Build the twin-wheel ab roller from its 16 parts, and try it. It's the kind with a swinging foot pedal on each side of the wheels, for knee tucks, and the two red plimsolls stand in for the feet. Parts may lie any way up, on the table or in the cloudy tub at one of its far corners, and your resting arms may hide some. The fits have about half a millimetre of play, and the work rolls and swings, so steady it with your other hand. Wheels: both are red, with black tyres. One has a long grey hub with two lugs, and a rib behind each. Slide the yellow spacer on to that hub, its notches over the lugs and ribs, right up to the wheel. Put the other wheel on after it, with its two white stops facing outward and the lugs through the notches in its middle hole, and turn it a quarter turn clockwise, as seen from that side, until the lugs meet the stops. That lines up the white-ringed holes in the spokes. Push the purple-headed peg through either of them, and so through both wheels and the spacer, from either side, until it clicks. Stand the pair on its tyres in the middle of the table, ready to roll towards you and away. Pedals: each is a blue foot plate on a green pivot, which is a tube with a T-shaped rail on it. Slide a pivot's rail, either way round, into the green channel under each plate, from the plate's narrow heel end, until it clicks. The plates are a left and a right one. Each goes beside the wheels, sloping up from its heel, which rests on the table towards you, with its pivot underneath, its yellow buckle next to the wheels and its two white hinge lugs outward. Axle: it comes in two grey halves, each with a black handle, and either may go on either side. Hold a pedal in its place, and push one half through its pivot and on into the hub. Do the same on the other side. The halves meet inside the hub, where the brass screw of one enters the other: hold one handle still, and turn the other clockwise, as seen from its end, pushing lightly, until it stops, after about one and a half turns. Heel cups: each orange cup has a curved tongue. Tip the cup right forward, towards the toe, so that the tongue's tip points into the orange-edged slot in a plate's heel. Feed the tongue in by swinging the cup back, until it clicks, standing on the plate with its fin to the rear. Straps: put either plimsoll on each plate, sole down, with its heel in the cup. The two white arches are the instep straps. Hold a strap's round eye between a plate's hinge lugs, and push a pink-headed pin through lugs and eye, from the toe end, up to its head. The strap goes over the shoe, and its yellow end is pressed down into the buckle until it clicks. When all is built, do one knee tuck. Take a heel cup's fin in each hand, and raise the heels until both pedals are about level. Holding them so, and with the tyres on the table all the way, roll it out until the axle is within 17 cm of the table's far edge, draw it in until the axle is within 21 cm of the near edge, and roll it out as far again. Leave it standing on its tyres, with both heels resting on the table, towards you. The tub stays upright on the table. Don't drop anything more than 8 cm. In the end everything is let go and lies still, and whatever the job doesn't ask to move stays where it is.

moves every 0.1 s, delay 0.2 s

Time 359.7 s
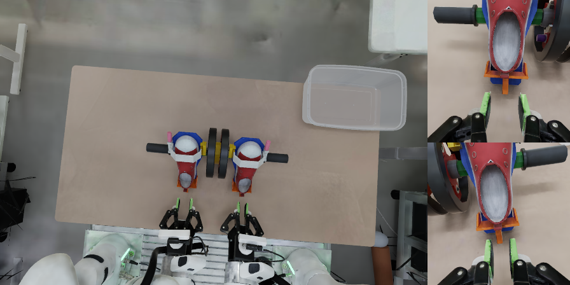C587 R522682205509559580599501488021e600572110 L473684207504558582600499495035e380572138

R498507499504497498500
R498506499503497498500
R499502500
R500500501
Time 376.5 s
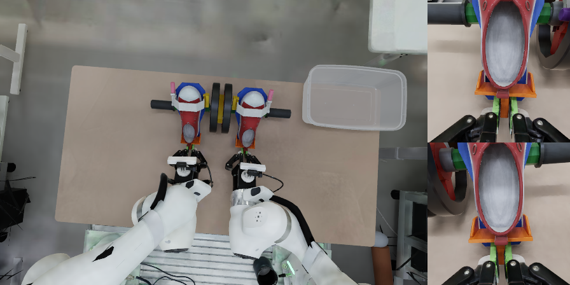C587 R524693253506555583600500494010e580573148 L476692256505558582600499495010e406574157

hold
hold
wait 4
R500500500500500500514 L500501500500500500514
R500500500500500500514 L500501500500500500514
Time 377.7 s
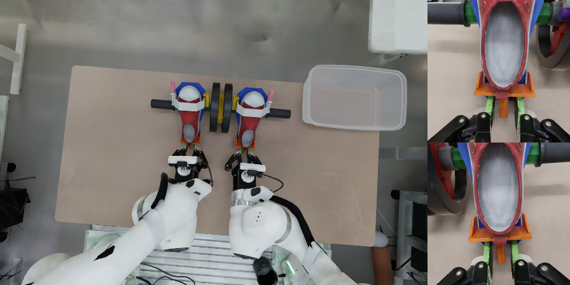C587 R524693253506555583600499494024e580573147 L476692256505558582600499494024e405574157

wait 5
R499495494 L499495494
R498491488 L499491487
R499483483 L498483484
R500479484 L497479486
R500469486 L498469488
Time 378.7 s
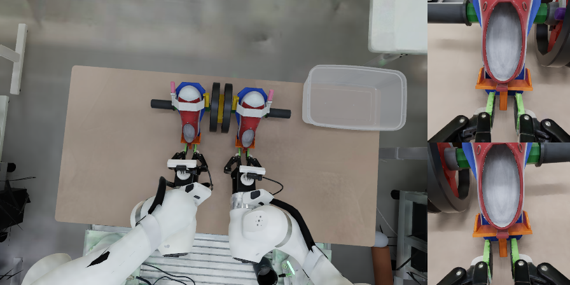C587 R523690250505555583600500494024e584572143 L476689252506557582600498494023e400573155

R501462488 L498461488
R501457488 L498456489
R501459487 L497458489
R501478491 L499477493
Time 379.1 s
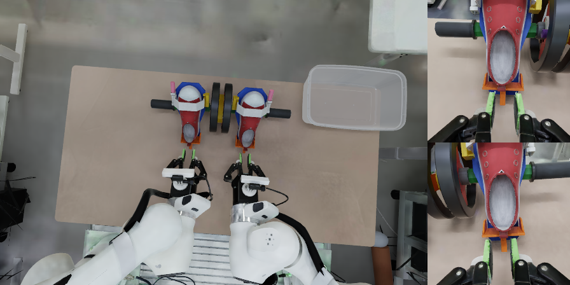C587 R523674245505555584600500494024e592570134 L475673247506557582600498494023e388572150

R502495496 L500495497
R502506500 L500506501
L501501502
L502498502
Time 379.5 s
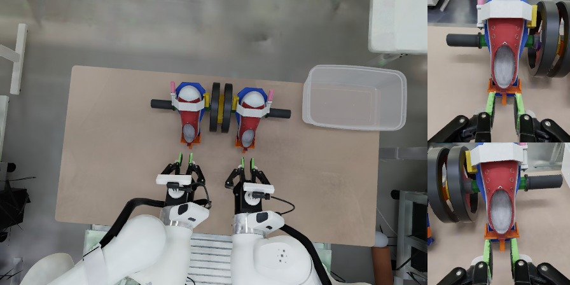C587 R523669243506555583600499494024e598570129 L475668245505558581600499495023e381572148

hold
hold
hold
hold
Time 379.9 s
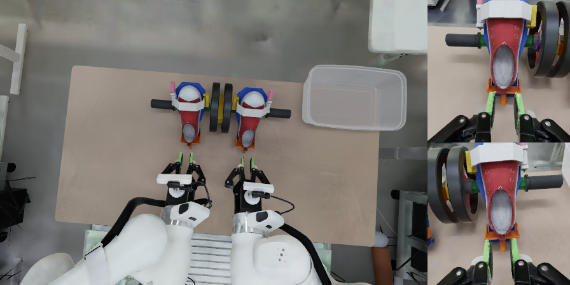C587 R523669243506555583600500494024e597569129 L475667246505558582600499495023e381572148

hold
hold
hold
hold
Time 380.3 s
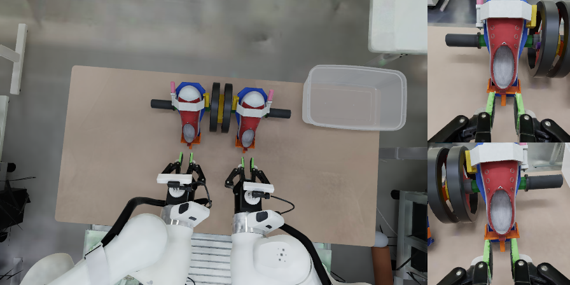C587 R523669243506555583600500494024e597569129 L475668246505558582600499494023e382572148

hold
hold
hold
hold
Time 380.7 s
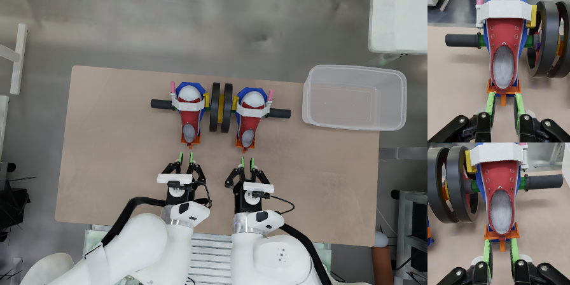C587 R523669243505555583600500494024e597569129 L475668246505558582600499494023e382572148

hold
hold
hold
hold
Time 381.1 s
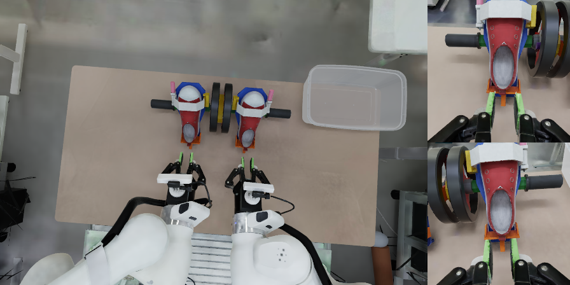C587 R523669243506555583600500494024e597569129 L475668246505558582600499494023e382572148

done
